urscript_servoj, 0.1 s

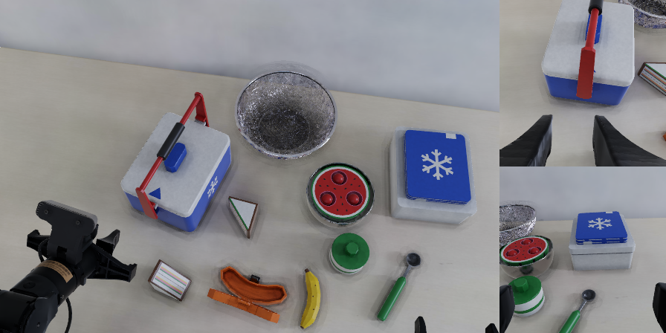R joints 17 1 -1 -9 18 11, 183 -284 195, 96 9 -25, 8 -100 -5, 100. L joints -3 42 -27 -5 30 7, 235 266 216, 74 -10 -66, -15 -99 -2, 30. Camera 8 -3 963, 45 7 -89, 16 -99 0
servoj([0.2936, 0.0120, -0.0213, -0.1487, 0.3213, 0.1943]) # right
rq_move(0) # right
servoj([-0.0499, 0.7338, -0.4769, -0.0816, 0.5222, 0.1306]) # left
rq_move(177) # left

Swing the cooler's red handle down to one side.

servoj([-0.0745, 1.0246, -0.7309, -0.0740, 0.6806, 0.1404]) # left
rq_move(178) # left
